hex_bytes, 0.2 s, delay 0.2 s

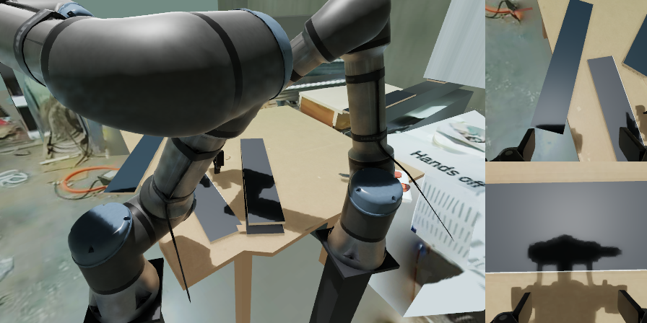R -116 534 813, -7 100 -3, -47 0 88, 88. L -414 237 726, -1 89 46, 96 -13 26, 88. Camera 584, 0 53 85, 100 0 0

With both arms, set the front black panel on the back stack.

8008008008008008000006B78C9AC273376774F000
